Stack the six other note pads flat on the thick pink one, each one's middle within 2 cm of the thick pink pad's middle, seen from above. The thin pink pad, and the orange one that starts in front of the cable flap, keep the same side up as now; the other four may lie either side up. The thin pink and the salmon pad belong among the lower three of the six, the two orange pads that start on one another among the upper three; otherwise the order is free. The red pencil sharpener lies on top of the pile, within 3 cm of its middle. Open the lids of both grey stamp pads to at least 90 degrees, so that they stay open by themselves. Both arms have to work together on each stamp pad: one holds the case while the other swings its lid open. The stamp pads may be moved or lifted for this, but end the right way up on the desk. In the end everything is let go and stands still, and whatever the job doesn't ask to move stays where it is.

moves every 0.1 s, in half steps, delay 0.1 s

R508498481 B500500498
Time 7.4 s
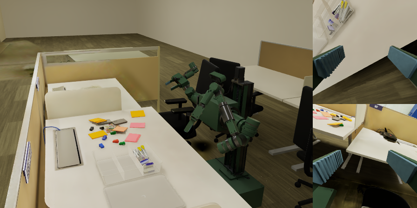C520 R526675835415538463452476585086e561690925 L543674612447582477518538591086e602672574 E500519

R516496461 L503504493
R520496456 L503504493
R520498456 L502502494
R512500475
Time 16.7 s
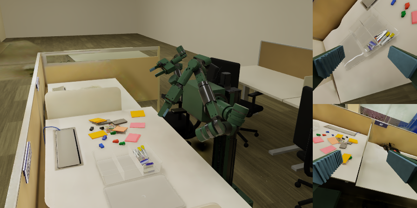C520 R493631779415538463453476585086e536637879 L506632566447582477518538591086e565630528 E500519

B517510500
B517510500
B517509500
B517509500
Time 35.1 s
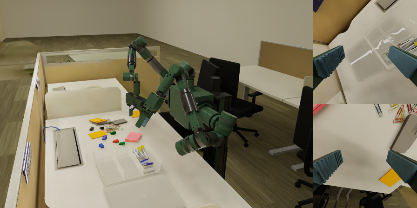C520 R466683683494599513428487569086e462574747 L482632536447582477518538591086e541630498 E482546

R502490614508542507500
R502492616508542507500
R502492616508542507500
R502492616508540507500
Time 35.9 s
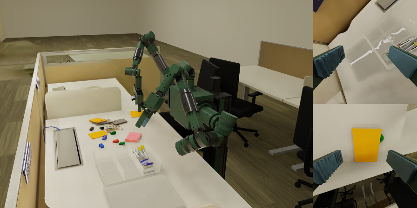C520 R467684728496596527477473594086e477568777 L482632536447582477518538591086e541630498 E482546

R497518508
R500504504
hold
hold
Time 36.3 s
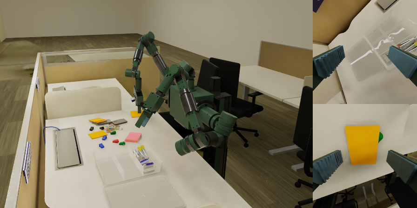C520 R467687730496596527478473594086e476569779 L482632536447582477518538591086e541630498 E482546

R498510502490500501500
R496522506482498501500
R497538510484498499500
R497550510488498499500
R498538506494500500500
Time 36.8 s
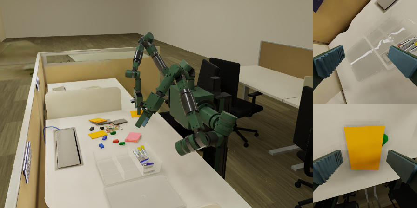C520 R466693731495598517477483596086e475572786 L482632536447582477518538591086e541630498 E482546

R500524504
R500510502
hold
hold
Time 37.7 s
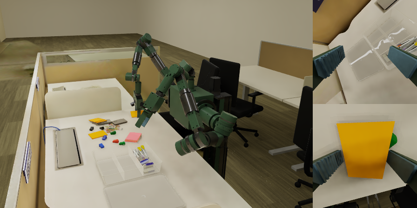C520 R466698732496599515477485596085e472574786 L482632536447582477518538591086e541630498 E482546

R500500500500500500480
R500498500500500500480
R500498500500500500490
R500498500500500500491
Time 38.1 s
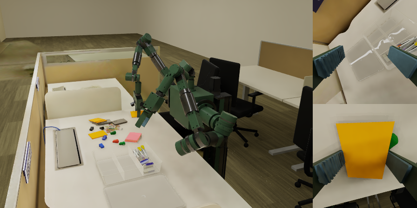C520 R465698732496599514477485596075e472574786 L482632536447582477518538591086e541630498 E482546

R500500500500500500491
R500484500
R500468500
R500446476498492500490
R499430454498484500490
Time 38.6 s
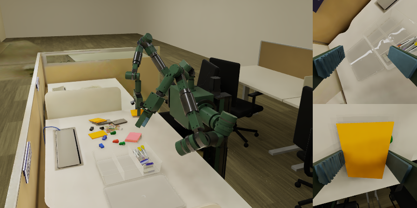C520 R466694732496599515476484596075e473573786 L482632536447582477518538591086e541630498 E482546

R500454418498474498490
R500486392496464496490
R502500382496460496490
R502502382496460496490
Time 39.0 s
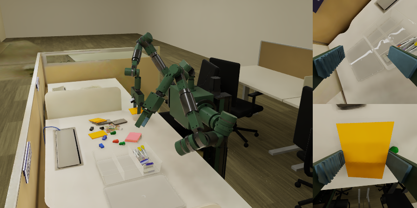C520 R465685714494599512457487589075e471572777 L481632536447582477518538591086e541630498 E482546

R502502382496460496490
R500502384496460496490
R500502384496458496490
R502502384496458496490
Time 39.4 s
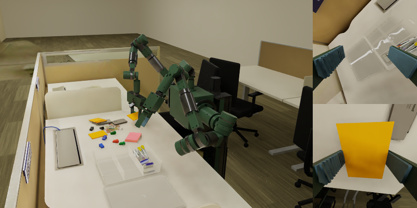C520 R465685688495600507432492572075e463574756 L481632536447582477518538591086e541630498 E482546

R502502384498460496490
R502502382498460496490
R502502382496460494490
R502502382496460494490
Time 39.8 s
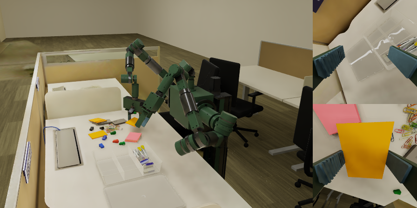C520 R465685663496600503413495548075e457580737 L481632536447582477518538591086e541630498 E482546

R502506386496462496490
R504510390496464496490
R503532428498478498490
R502554464500490500490
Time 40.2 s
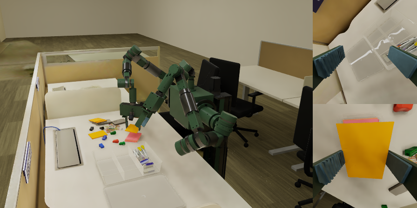C520 R465687640499600499403499523075e453589720 L482632536447582477518538591086e541630498 E482546

R501542488
R502526496
R500510500
hold
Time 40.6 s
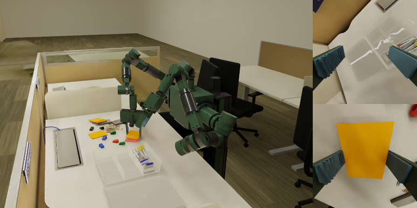C520 R466694638499600500402499520075e452594714 L482632536447582477518538591086e541630498 E482546

hold
hold
R500500500500500500514
R500500500500500500511
R500500500500500500506
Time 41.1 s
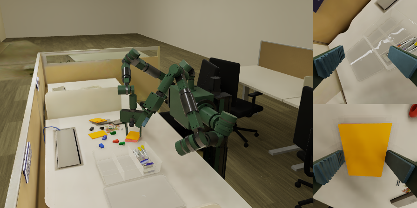C520 R466694638499600500402499520083e452594714 L482632536447582477518538591086e541630498 E482546

hold
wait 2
R500486500
R498470502
R474456522500492498500
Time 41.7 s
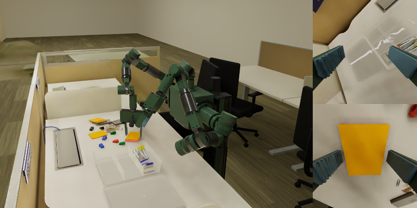C520 R465693638499600500402499520086e451593716 L482632536447582477518538591086e541630498 E482546

R453448543498486498500
R427466563498480500500
R412486578498476500500
R408492584498474500500
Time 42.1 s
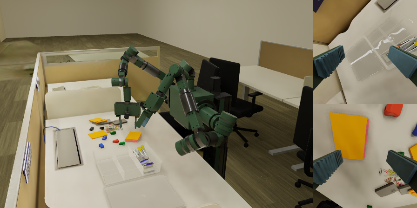C520 R454685647500600499400500507086e448592728 L482632536447582477518538591086e541630498 E482546

R408494584500474498500
R408494584500474498500
R408496584498474500500
R408494584498476500500
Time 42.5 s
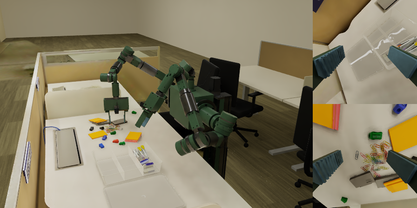C520 R435683665501600499401500485086e440596747 L482632536447582477518538591086e541630498 E482546

R408494584500474498500
R408494584500474498500
R410496584498474498500
R410496584498476500500
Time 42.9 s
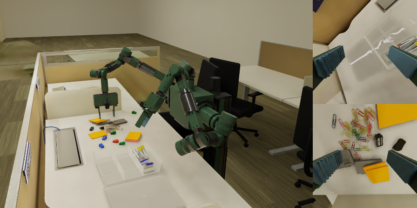C520 R416682682502600498407501464086e437601762 L482632536447582477518538591086e541630498 E482546

R408494584498476500500
R421508573500478498500
R433524563500482498500
R463532537500490500500
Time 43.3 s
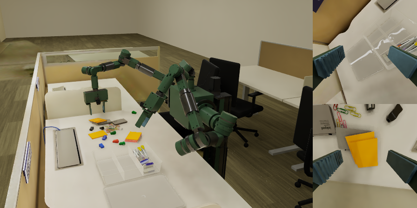C520 R398682698502600498414501448086e435606772 L482632536447582477518538591086e541630498 E482546

R489534513
R500520502
R500506500
hold
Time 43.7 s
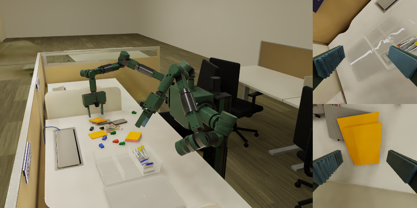C520 R395688702503600499416502446086e434610775 L482632536447582477518538591086e541630498 E482546

hold
R502504498494496498500
R504508496488492497500
R508516497480488495500
R512522495472484492500
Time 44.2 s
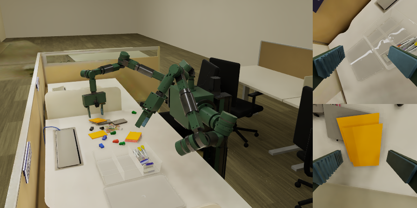C520 R395689702504600493418499442086e434612778 L482632536447582477518538591086e541630498 E482546

R510526497480490495500
R506528496492496497500
R502514496
hold
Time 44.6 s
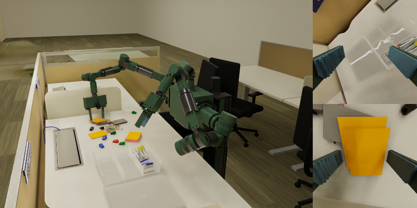C520 R397694701508598483422495438086e434617785 L481632536447582477518538591086e541630498 E482546

hold
hold
R500506498
R500510496
R502510496498500502500
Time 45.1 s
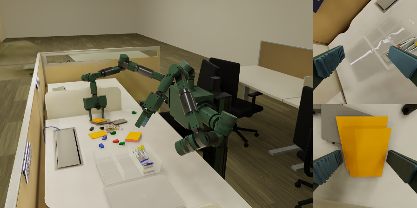C520 R397695701508598482422495438086e434617785 L481632536447582477518538591086e541630498 E482546

R502512498
R500506500
hold
R500500500500500500479
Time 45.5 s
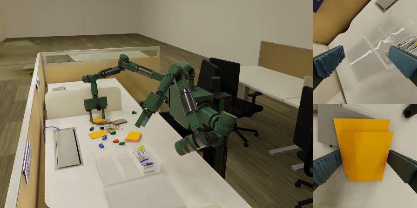C520 R398696699508598481423494437086e433618785 L482632536447582477518538591086e541630498 E482546

R500500500500502500479
R500500500500502500490
R500500500500500500490
R500500500500500500490
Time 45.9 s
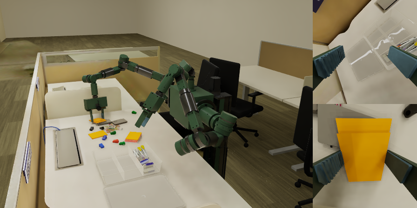C520 R398696699508598481423494437076e434617785 L482632536447582477518538591086e541630498 E482546

R500486500
R500472500
R517452483502506500490
R534436468502512500490
R560458444504520500490
R577486427506528498490
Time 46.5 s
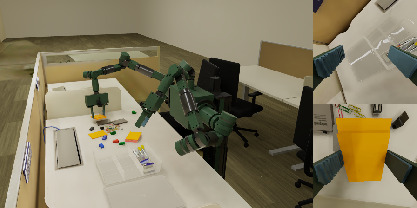C520 R402688695506598482417495444076e435612782 L481632536447582477518538591086e541630498 E482546

R586498420508528499490
R586498422508528501490
R586498422508530501490
R586498422508530501490
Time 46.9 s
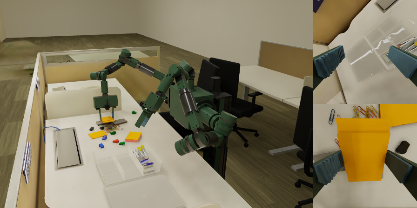C520 R420687679504599486407498464075e436604769 L481632536447582477518538591086e541630498 E482546

R586500422508528501490
R588500422508528501490
R588500422508530501490
R586500422508530501490
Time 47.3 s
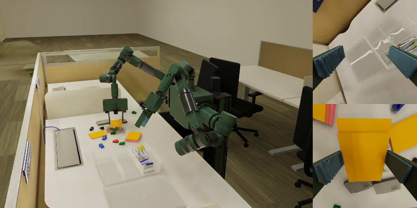C520 R438687663501600491401500487075e440596750 L481632536447582477518538591086e541630498 E482546

R588500422508528499490
R588500422508528499490
R583506426508528501490
R581510427508526501490
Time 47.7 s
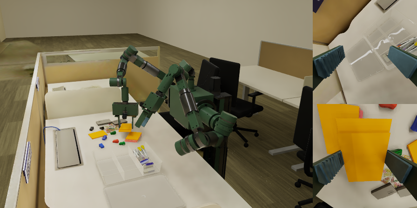C520 R455687647500600497401500510075e448591729 L481632536447582477518537591086e541630498 E482546

R553526454506516500490
R526544478502508500490
R508536495
R504522498
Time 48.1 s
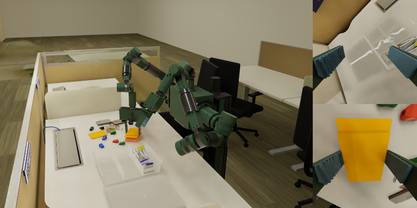C520 R465692638499600500402499521075e454591715 L482632536447582477518538591086e541630498 E482546

R500510500
hold
hold
hold
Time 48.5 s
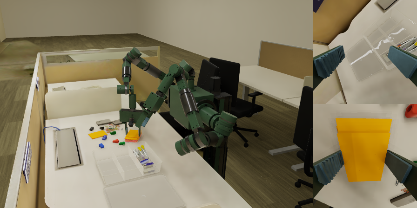C520 R465694638499600500402499521075e454592715 L482632536447582477518538591086e541630498 E482546

R500500500500500500514
R500500500500500500511
R500500500502500500506
hold
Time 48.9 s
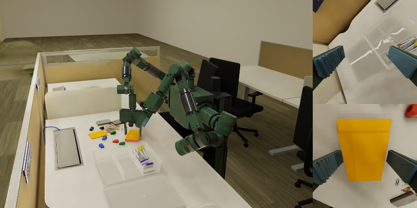C520 R465694638499600500402499521086e454592715 L482632536447582477518538591086e541630498 E482546

hold
hold
R500486500
R498472500
R474458504500510500500
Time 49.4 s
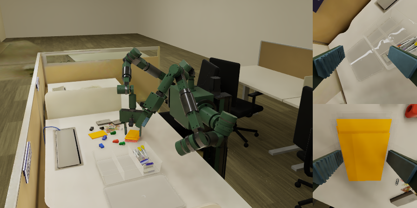C520 R465693638499600500402499521086e454592715 L482632536447582477518538591086e541630498 E482546

R449448508500520500500
R421464514500530500500
R402484519500538500500
R396494521500542500500
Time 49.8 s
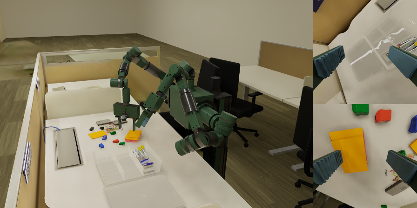C520 R453684639499600500407499537086e453590719 L482632536447582477518538591086e541630498 E482546

R396494521500542500500
R396494521500540498500
R396494519500540498500
R398496521500542500500
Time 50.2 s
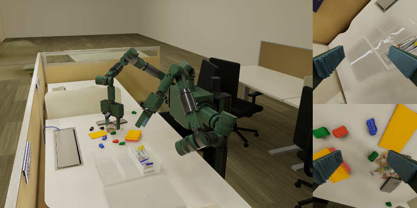C520 R430683643499600500422499563086e448593723 L482632536447582477518538591086e541630498 E482546

R398496521500542500500
R413510518500534498500
R427526513502528498500
R461532507502516500500
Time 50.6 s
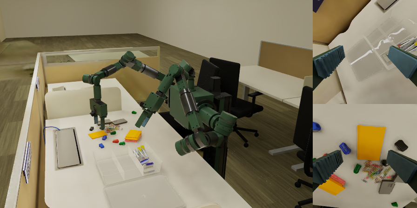C520 R410684647499600500443500582086e444599723 L482632536447582477518538591086e541630498 E482546

R488534503
R500518500
R500504500
hold
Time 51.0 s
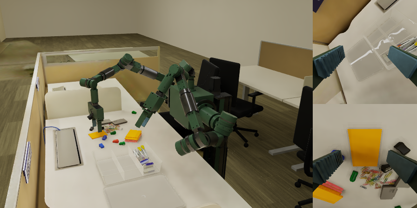C520 R408689648500600501447499585086e442602722 L482632536447582477518538591086e541630498 E482546

hold
R500514500
R500530502
R502540504
R500546502
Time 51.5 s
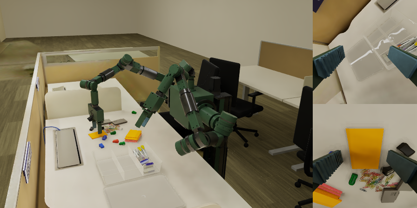C520 R407693648500600501447499585086e441603722 L482632536447582477518538591086e541630498 E482546

R500534502
R500522500
R500510500
hold
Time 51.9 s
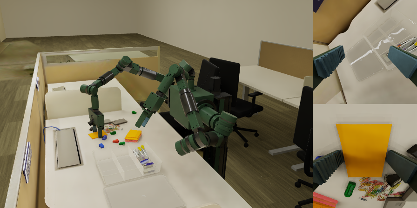C520 R407699649500600501447499585086e439606722 L482632536447582477518538591086e541630498 E482546

hold
hold
R500500500498500500479
R500500500498500500479
R500498500500500500491
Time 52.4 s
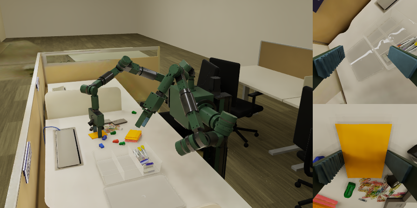C520 R407699649500600500447500585075e439606722 L482632536447582477518538591086e541630498 E482546

R500498500500500500491
R500500500500500500491
R500486500
R500472500
R512444499498496500490
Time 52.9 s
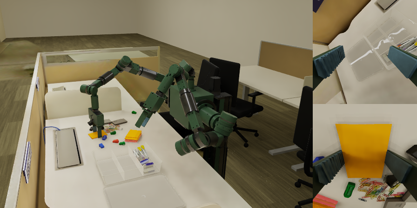C520 R407698649500600501447500585075e440605722 L482632536447582477518538591086e541630498 E482546

R522422496498492500490
R559442486500476500490
R592472480500464500490
R604486479500460500490
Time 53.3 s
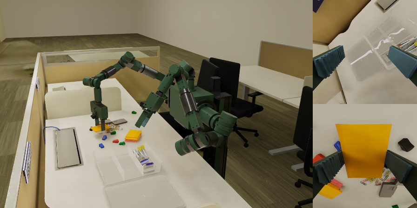C520 R416687648500600500438500578075e444598723 L482632536447582477518537591086e541630498 E482546

R602492479500460500490
R602494479500458500490
R602494479500458502490
R602494479500460502490
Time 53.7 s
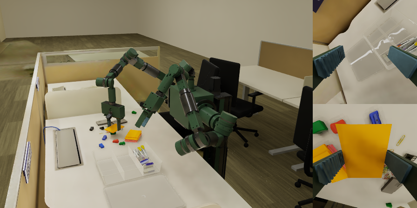C520 R438686643501600501417500556075e449593722 L482632536447582477518537591086e541630498 E482546

R604494479500458500490
R598500479500460500490
R594506481498464500490
R561524488500478500490
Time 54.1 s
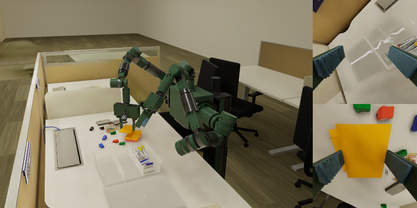C520 R459685639501600500404500529075e454590718 L482632536447582477518537591086e541630498 E482546

R528540494500490500490
R508534497
R502522500
R500510500
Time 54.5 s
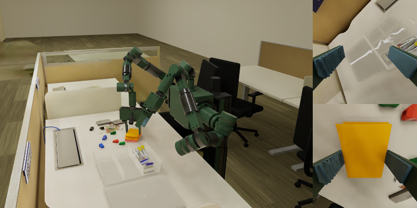C520 R465691637500600500402500520075e455590715 L482632536447582477518538591086e541630498 E482546

hold
hold
hold
R500498500500500500514
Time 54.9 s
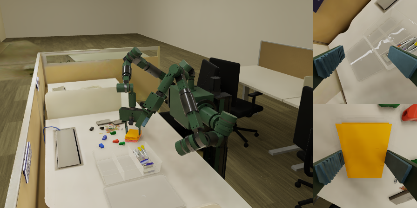C520 R465691637500600500402500521075e454591715 L482632536447582477518538591086e541630498 E482546

R500500500500500500512
R500500500500500500506
hold
hold
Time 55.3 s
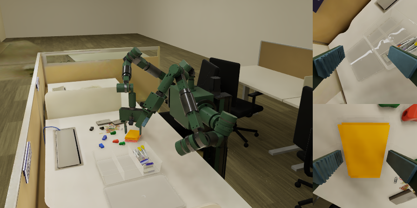C520 R465691637500600500402500521086e454591715 L482632536447582477518538591086e541630498 E482546

hold
R498484500
R498468500500498500500
R486462493500474500493
R473460486500454500493
R463474479500440500488
R460490477500430500489
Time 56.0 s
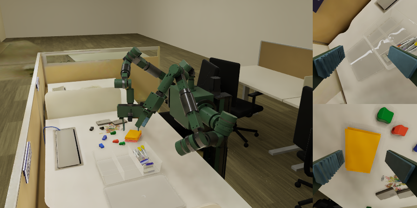C520 R461684635500600500400500496078e453592715 L482632536447582477518538591086e541630498 E482546

R459496479500428500486
R459496479500428500490
R459496479500426500487
R461496479500426500490
